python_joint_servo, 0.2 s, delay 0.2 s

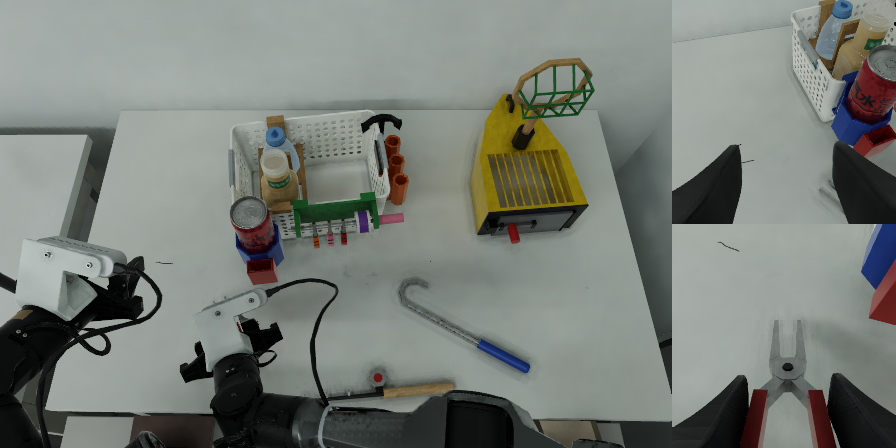R joints 82 126 -95 -52 47 88, 198 202 87, 63 31 -71, 42 -91 -2, 43. L joints 42 47 -43 -51 65 66, 237 308 267, 80 -18 -58, -22 -98 0, 49. Camera 3 14 854, 44 3 -90, 2 -100 -3
right.servo_j([1.425, 2.207, -1.662, -0.916, 0.822, 1.539])
right.gripper.move(0.043)
left.servo_j([0.739, 0.814, -0.743, -0.886, 1.127, 1.148])
left.gripper.move(0.049)

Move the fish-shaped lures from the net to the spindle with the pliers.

right.servo_j([1.442, 2.244, -1.594, -0.980, 0.786, 1.649])
right.gripper.move(0.040)
